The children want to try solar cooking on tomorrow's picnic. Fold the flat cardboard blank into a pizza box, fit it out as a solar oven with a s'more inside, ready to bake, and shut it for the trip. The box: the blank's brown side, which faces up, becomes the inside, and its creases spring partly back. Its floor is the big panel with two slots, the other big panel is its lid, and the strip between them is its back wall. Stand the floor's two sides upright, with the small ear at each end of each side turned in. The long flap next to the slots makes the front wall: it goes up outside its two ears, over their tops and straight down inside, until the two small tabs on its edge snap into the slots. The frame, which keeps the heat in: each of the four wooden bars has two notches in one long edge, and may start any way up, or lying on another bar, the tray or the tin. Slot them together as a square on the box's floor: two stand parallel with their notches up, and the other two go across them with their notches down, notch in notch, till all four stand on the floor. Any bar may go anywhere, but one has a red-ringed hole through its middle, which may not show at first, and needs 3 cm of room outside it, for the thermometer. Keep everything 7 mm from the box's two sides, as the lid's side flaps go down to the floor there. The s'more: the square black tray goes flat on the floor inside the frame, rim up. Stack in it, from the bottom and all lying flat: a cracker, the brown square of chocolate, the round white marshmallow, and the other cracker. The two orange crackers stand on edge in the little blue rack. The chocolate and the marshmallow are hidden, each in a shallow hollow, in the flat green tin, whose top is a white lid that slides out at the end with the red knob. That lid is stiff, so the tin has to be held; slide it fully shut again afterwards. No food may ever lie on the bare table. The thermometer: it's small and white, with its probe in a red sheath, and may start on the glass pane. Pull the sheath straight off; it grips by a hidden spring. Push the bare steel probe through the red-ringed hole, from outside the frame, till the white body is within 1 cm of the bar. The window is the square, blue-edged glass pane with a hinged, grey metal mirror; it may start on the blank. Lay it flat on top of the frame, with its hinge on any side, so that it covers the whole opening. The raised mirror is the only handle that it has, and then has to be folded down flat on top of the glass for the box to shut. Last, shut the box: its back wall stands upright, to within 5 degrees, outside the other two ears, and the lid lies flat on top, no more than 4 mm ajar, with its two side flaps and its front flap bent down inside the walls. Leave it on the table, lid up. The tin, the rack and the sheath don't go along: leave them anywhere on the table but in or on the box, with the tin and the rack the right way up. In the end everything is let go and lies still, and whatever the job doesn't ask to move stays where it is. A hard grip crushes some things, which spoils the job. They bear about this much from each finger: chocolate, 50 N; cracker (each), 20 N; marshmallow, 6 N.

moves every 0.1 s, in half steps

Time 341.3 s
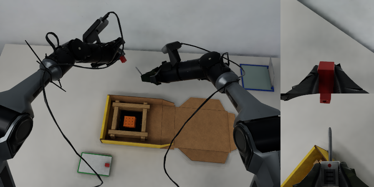C563 R501670353421558520557556560018 L480668376551570550570432523014

R524536464518476475490 L439570462473504522490
R526536462518476475490 L435568460473502522490
R526536462519476477490 L433566458474502524490
R526536462519476477490 L433562458476502524490
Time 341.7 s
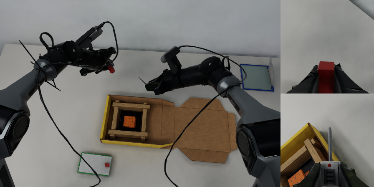C563 R504675348426566516554543572018 L470677371543581539579445528014

R526536462519474477490 L431556456474500524490
R528534462519474477490 L427554455474498524490
R525532460517474479490 L427552455473498522490
R527532458517472479490 L425548453474498524490
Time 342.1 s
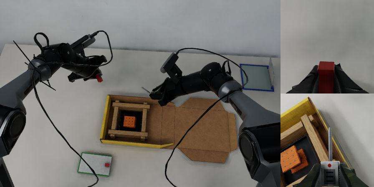C563 R509680341432572513547529584018 L457685364530591527586461533014

R527532458517472479490 L423546451474498524490
R527532460515472479490 L425542451474496524490
R529532460515470479490 L422538449474496524490
R529530458515470479490 L422536447474494524490
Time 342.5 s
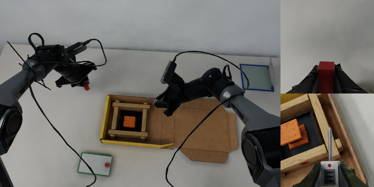C563 R512685336438578509536518592018 L445689358518597516590477537014

R529528456515470481490 L422534447474494524490
R531530454515468479490 L422536447474494524490
R533534452515466479490 L422538445476494524490
R529530458513470481490 L435536450477494522490
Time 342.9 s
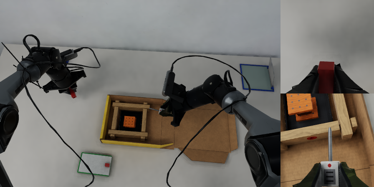C563 R517689329445583506522508597018 L433693352505600506591493540014

R526542464509474485490 L458546465483494513490
R520548473507478488490 L478552475488496507490
R516550475505482490490 L489558481490496505490
R513540481502488494490 L495550482492496503490
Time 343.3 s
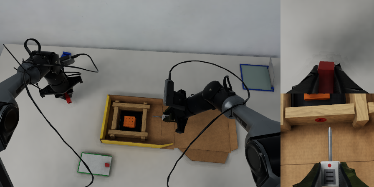C563 R519693326448585505512501599018 L429697350501600502591498541014

R505540484500492496490 L497540488494496500490
R499538488 L497534490
R497538490 L497532490
R495534490 L497532488
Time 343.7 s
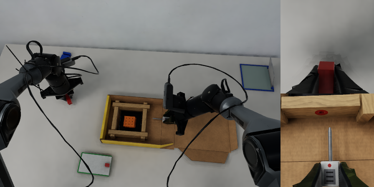C563 R520698326449586506510500599018 L429700350501600502591499541014

R497528488 L497530486
R491522487 L497526486
R487518487 L497524488
R483516487496498498490 L497522488
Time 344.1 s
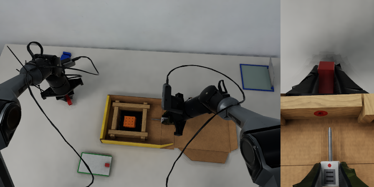C563 R518699326449586506510500599018 L429701349500600502591499541014

R485514489 L499522488
R491512489 L499516488
R497512490 L500510494
R499510492 L500504498
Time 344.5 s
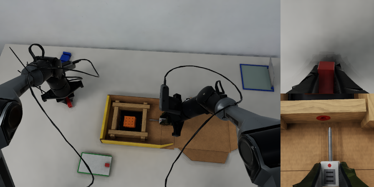C563 R517700326449586505509499600018 L428703348500600500591500542014

R499510492
R499510492
R499510492
R500506494
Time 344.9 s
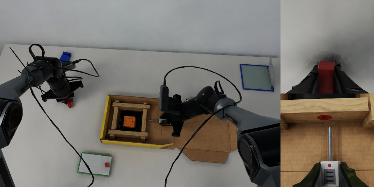C563 R517701325449586504510500600018 L428704348500600500591500542014

R500504494
R502504496
R502502496
hold
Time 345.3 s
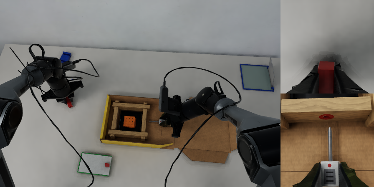C563 R517701325450586504510501600018 L428704348500600500591500542014

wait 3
L500500500500500500514
L500500500500500500513
L500500500500500500510
hold
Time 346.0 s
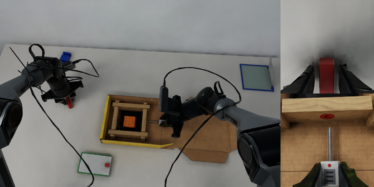C563 R517701325450586504510501600018 L428704348500600500591500542026

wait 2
L500470500
L500438498
L526410492502488496500
L551390489503478492500
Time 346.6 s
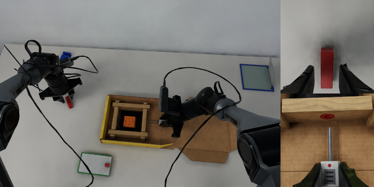C563 R517701325450586504510501600018 L429696347501600500589500546026

L571410481503468488500
L586434472501466486500
L576456473501470486500
L576468469499468486505
